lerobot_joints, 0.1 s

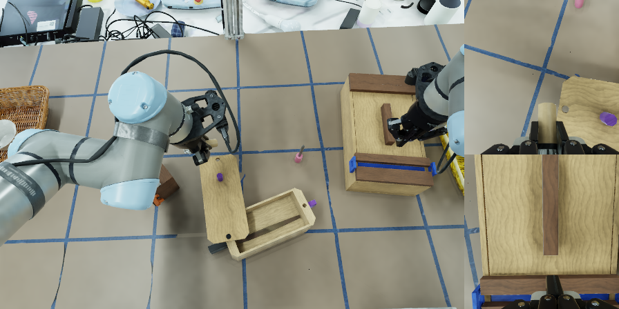R joints 72 -85 115 -121 -90 -11, 495 -396 149, 0 0 -100, -13 -99 0, 2. L joints -103 -96 -115 -42 82 59, 496 81 179, 23 -20 -95, -94 -30 -16, 20. Camera 174 -3 817, 41 3 -91, -3 -100 -4
{"right_j1.pos": 71.5, "right_j2.pos": -85.5, "right_j3.pos": 114.7, "right_j4.pos": -120.6, "right_j5.pos": -90.0, "right_j6.pos": -11.3, "right_grip.pos": 2, "left_j1.pos": -103.3, "left_j2.pos": -96.3, "left_j3.pos": -115.2, "left_j4.pos": -42.5, "left_j5.pos": 81.5, "left_j6.pos": 59.0, "left_grip.pos": 23}

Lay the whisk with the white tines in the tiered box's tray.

{"right_j1.pos": 71.5, "right_j2.pos": -85.5, "right_j3.pos": 114.7, "right_j4.pos": -120.6, "right_j5.pos": -90.0, "right_j6.pos": -11.3, "right_grip.pos": 2, "left_j1.pos": -111.8, "left_j2.pos": -96.0, "left_j3.pos": -123.1, "left_j4.pos": -29.0, "left_j5.pos": 74.8, "left_j6.pos": 46.5, "left_grip.pos": 0}
